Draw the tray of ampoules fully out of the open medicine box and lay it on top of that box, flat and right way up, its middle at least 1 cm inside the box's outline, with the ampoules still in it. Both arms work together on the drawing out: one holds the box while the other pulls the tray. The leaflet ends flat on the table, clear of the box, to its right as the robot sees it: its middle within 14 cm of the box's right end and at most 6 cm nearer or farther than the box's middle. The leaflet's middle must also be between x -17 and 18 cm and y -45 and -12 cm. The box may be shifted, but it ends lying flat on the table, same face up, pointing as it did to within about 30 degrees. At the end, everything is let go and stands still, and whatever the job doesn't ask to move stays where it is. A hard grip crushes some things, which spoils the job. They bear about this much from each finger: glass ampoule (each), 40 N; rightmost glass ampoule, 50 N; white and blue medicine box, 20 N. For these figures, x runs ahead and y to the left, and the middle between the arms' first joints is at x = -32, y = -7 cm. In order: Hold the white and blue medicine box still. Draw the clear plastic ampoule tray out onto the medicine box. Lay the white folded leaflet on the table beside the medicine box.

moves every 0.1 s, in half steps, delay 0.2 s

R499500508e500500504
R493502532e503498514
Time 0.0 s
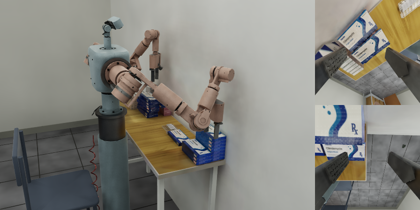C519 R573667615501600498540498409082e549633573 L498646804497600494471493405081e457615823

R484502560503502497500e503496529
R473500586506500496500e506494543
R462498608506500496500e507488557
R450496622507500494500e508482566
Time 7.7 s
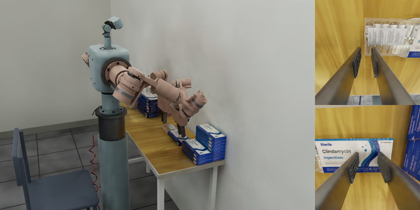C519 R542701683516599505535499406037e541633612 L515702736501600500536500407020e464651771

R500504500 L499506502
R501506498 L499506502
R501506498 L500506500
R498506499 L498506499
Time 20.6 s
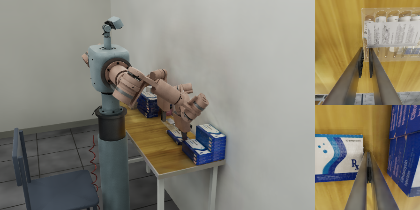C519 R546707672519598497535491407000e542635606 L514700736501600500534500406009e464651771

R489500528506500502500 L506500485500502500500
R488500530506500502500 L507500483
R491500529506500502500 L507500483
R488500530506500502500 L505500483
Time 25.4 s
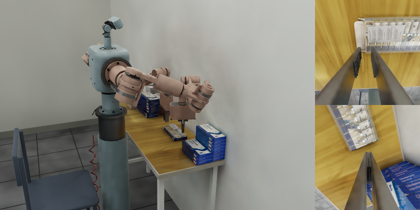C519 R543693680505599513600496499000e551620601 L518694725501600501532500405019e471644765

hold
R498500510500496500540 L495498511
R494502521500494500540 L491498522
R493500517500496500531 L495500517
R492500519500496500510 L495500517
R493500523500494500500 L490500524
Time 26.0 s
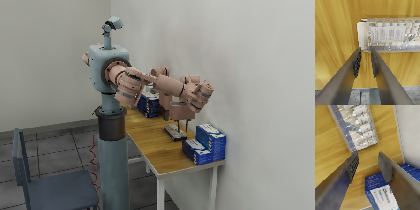C519 R542693682504599513600496501046e551620603 L517693728501600501532500405019e470644767

R495500517 L492502519
R495500517500494500500 L495502517
R493500523500492500500 L491500522
R492498519 L493500517
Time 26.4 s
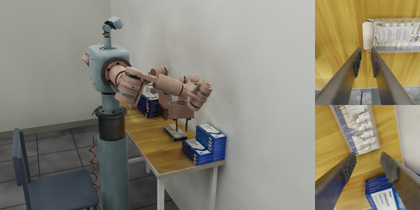C519 R541693686503599513600496505050e550620606 L516693731501600500532500405019e469645770

R492498519500496500500 L492500519
R493500523500494500500 L492500525
R495500517 L495500517
R495500517500496500500 L493500517
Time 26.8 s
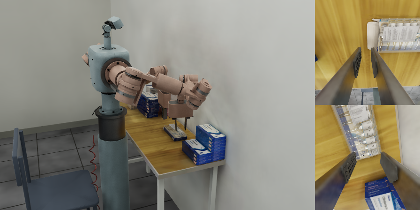C519 R539693690503599513600496509050e549620610 L514693736501600500532500405019e468646773

R493500523498494499500 L490500524
R492498519 L492500519
R492498519500494500500 L493500517
R493500523500492500500 L491500522
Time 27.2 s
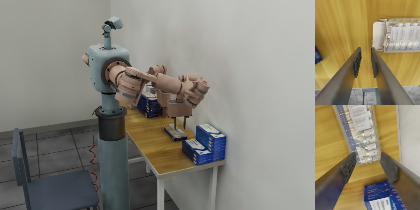C519 R538693694502599513599496512050e547619614 L513693739501600501532500405019e467647776

R493500517 L495502517
R492500519500496500500 L494502519
R493500523500494500500 L490500524
R495500517 L493500517
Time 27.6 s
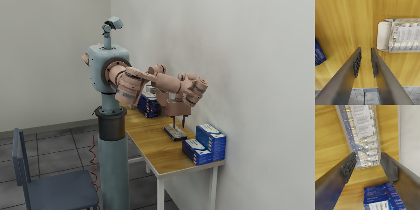C519 R537694697502599513599496516050e546619618 L512693743501600500532500405019e465648779

R495498517500496500500 L493500517
R493500523500492500500 L492500525
R492500519 L494500519
R492500519500496500500 L492500519
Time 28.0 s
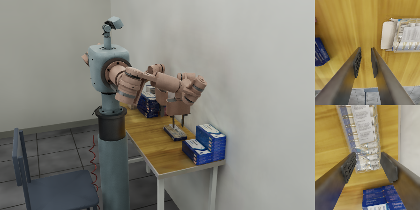C519 R536694701501599512598496520050e544618621 L510693747501600500532500405019e464648781

R493498523500494500500 L491500522
R495498517 L493500517
R494498519500496500500 L498500506
R492500525500494500500
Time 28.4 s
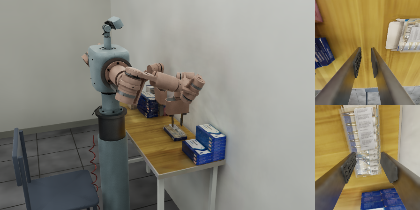C519 R535694705501599512597496523050e542617625 L509693751501600501532500405019e462649784

R492500519
R493500517500496500500
R494500519500494500500
R492498519 Le497506492
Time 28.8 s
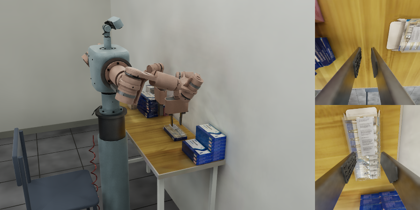C519 R534694708501599512596496527050e540617629 L509693751501600501532500405019e462649784

R493498517500496500500 Le497506490
R495500517500494500500
R493500517
R495500511
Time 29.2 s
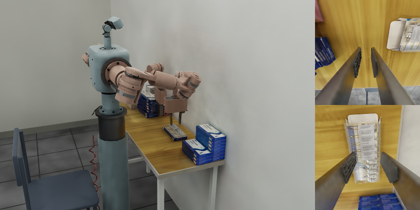C519 R532694712500599512595496530050e538616632 L509693751501600500532500405019e462649784

R495498511500496500500
R497498514
R495500513500496500500
R495500511
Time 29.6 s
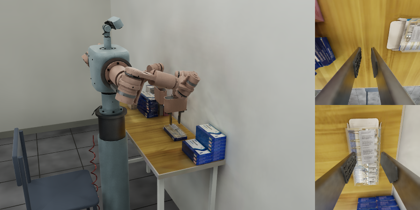C519 R532694714500599512595496532050e536615634 L509693751501600500532500405019e462650784

R495498511
R497498507
R498502506500498500500
R500504506
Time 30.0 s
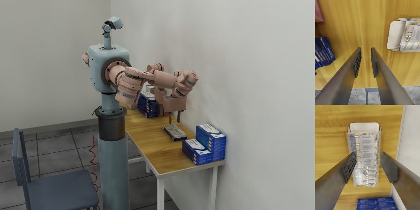C519 R531694716499599512594496533050e535615636 L509693751501600500532500405019e462650783

R497502507500498500500
R498502506
R498502506500498500500
R498502506
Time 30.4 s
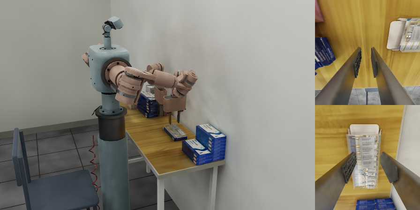C519 R531694717499599512594496535050e534614637 L509693751501600500532500405019e462650783

R498502504
R499502502
R499504502
R499504502
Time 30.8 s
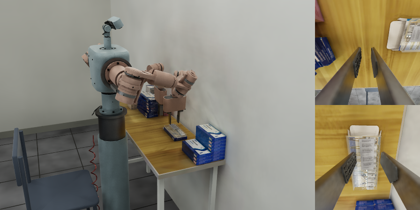C519 R531695718500599512594496535050e533614638 L509693751501600500532500405019e462650783

R500504500
R498506499
R500506500
R500506500
